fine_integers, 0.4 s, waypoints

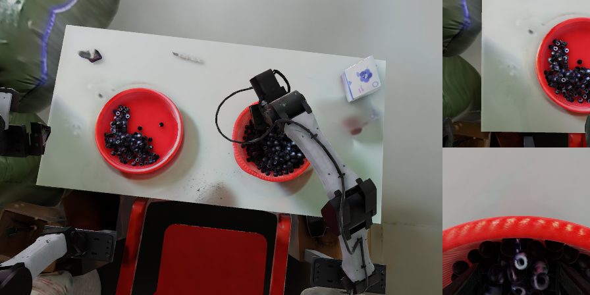R 420 -108 80, 20 8 -98, 34 -94 0, 57. L 267 438 307, 47 2 -88, 3 -100 -1, 98. Camera 143 -10 1060, 17 2 -98, 11 -99 0
42036,-10786,7975,-30379,-5259,-3314,5686,26732,43798,30725,-30375,-393,-7527,9820

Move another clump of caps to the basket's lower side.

40842,-11811,12159,-30485,-5232,-3194,5628,26738,43796,30733,-30375,-391,-7533,9820
